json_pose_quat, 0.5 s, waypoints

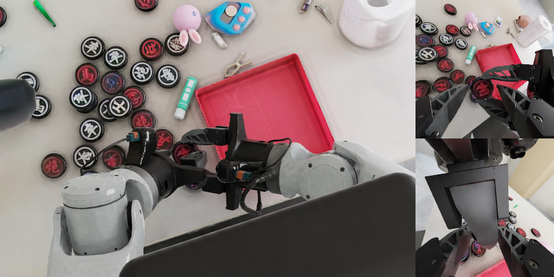R 218 13 105, 44 76 -47, 89 -33 30, 43. L 220 21 108, 29 -50 -82, -35 -85 39, 55. Camera 86 22 1075, 15 -5 -99, -30 -95 0
{"right": {"position": [0.218, 0.013, 0.105], "rotation": [0.174, -0.658, -0.551, -0.482], "gripper": 0.043}, "left": {"position": [0.220, 0.021, 0.108], "rotation": [0.235, 0.943, -0.139, 0.188], "gripper": 0.055}}

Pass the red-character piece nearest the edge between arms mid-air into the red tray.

{"right": {"position": [0.214, -0.029, 0.098], "rotation": [0.183, -0.682, -0.521, -0.480], "gripper": 0.031}, "left": {"position": [0.214, 0.058, 0.127], "rotation": [0.212, 0.949, -0.148, 0.182], "gripper": 0.056}}
